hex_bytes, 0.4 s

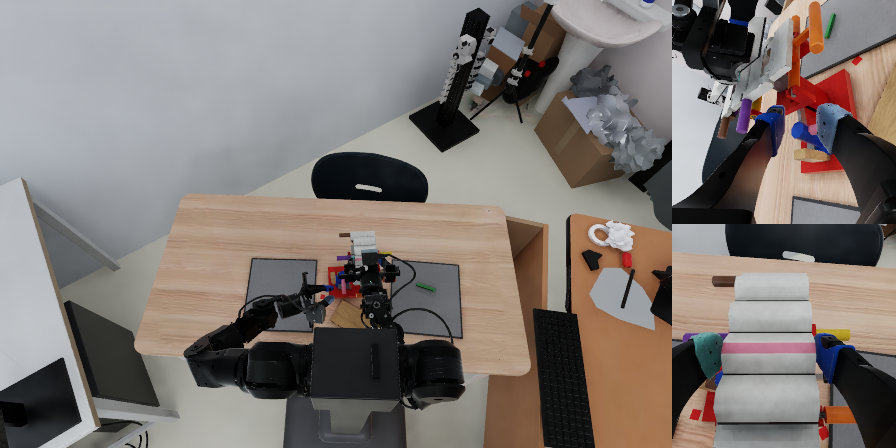R 68 1050 448, -5 49 87, 100 1 5, 63. L -35 1083 358, 88 27 38, 6 73 -68, 23. Camera 1246, -2 88 47, 100 2 0

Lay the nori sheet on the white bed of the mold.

7AD8028287F17EF807C14800800800800800800C09
